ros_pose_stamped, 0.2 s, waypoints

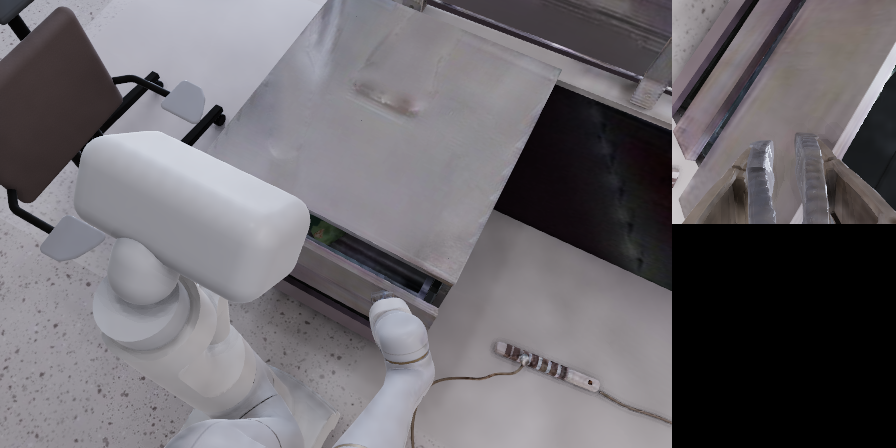R 304 -182 -131, 48 38 -79, 60 51 61, 14. Camera -32 -256 970, 37 20 -91, 48 -88 0
pose: {position: {x: 0.3036, y: -0.1823, z: -0.1315}, orientation: {x: 0.401, y: 0.858, z: 0.287, w: 0.145}}
gripper: {position: 0.0143}

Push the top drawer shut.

pose: {position: {x: 0.3295, y: -0.1767, z: -0.1298}, orientation: {x: 0.430, y: 0.838, z: 0.296, w: 0.160}}
